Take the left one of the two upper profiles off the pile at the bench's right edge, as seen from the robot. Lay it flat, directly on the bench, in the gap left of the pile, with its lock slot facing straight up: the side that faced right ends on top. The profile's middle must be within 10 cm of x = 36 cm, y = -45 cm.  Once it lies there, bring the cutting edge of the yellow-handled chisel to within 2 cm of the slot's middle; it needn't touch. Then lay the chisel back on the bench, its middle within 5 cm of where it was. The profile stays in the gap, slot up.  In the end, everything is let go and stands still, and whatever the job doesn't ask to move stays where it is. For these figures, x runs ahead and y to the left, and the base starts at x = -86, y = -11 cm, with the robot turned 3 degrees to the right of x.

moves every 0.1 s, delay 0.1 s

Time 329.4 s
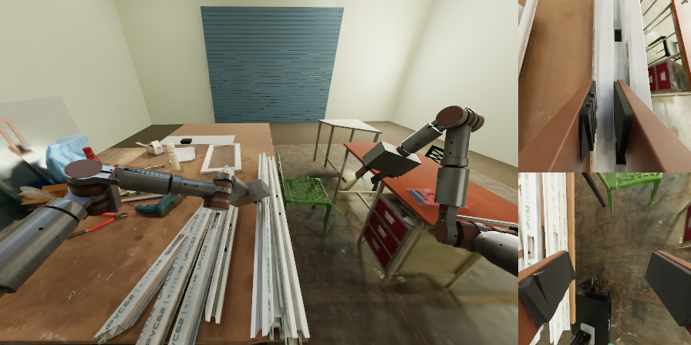C530 R601591397468587537594534502064e630595334 L498620400539572558588452500013e396555337 E500530

L485490502500499482490
L486490502500499483490
L490493502500499487490
L492494502500499491490
L495496502500499495490
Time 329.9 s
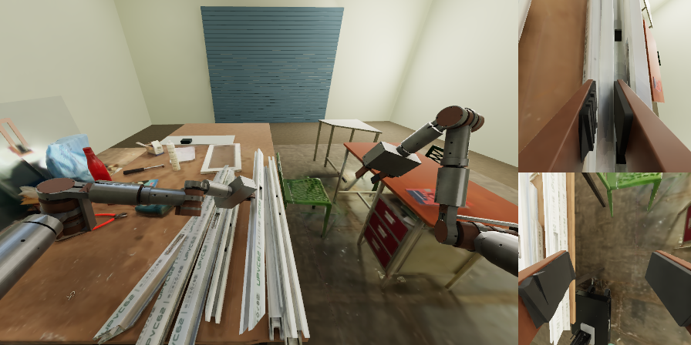C530 R601591397468587537594534502064e630595334 L492616400557558558571430501013e378565336 E500530

L498498502
L500498502
L500498502
L499498502
L499497502
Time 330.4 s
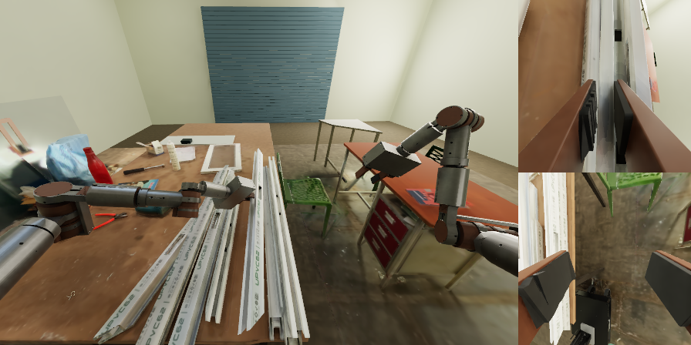C530 R601591397468587537594534502064e630595334 L492616400557558558571429501013e376567336 E500530

L500498501
hold
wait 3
R498500502e500500500
R490499507502502500500e498500500
R479498512504503500500e496500501
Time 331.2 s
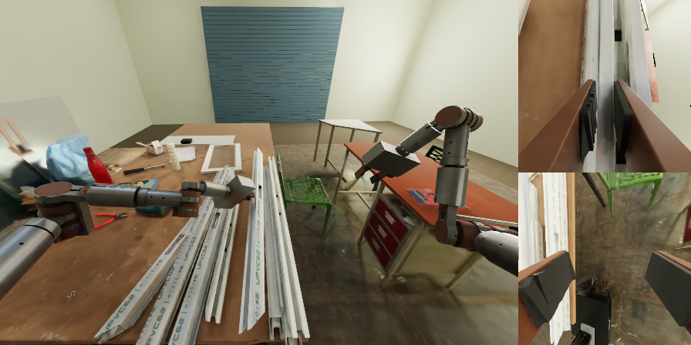C530 R600591398468587538594534501064e630595334 L492615400557558558571429501013e376567336 E500530

R467498516505504500500e495498501
R457498518506505500500e494497502
R448498517507504502500e493496502
R438498514508503504500e493496502
R430501509508502505500e492495502
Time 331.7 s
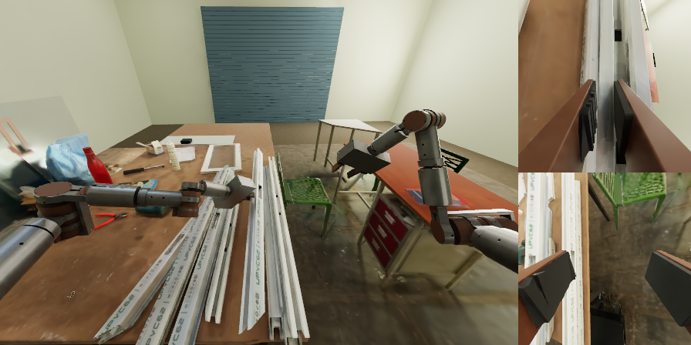C530 R574590408469580552592538497064e627593335 L492615400557558558571429501013e376567336 E500530

R425504503507501507500e492495502
R423508495506500509500e493494502
R423512486504499510500e494493502
R426517478502497510500e494492502
R431520473500496510500e495492502
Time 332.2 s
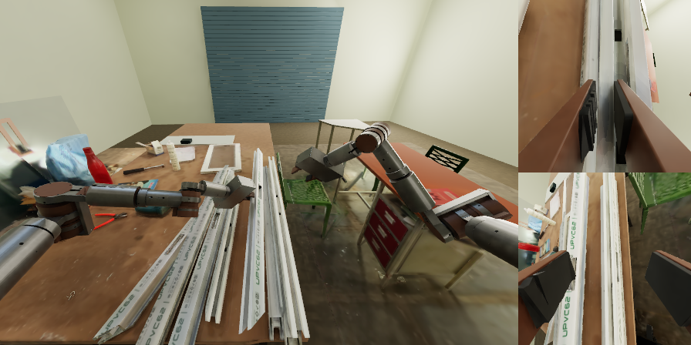C530 R532594403455567559583555501064e624590336 L492615400557558558571429501013e376567336 E500530

R439522469498496510500e496492502
R449522467497496509500e497492502
R460522468496497507500e497493502
R469520473496497506500e498494502
R478515479496497504500e499495501
